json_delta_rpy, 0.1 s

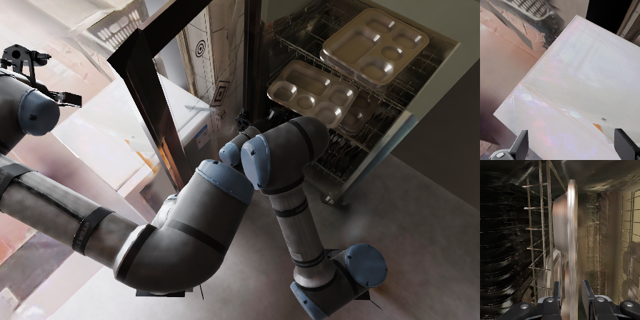R 574 -121 88, 72 -68 -14, 10 -9 99, 26. L 379 529 369, 49 -1 -87, -1 -100 0, 88. Camera -119 44 994, 47 0 -88, 1 -100 0

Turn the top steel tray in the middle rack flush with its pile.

{"right": {"position": {"x": 2.3, "y": -2.0, "z": -0.1}}}
